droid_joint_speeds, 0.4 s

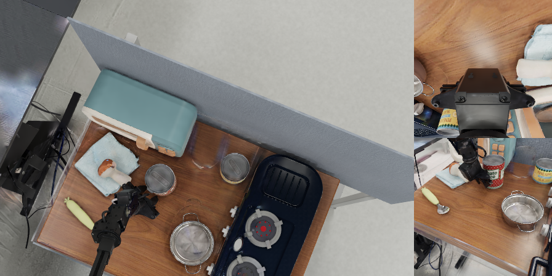R joints 13 26 18 -20 31 -131, 378 59 31, 33 -12 -93, 36 93 1, 21. Camera 356 -100 1444, 14 7 -99, 42 -91 0

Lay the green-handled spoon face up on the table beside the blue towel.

[0.02, -0.18, 0.18, 0.00, -0.02, 0.01, 0.00]
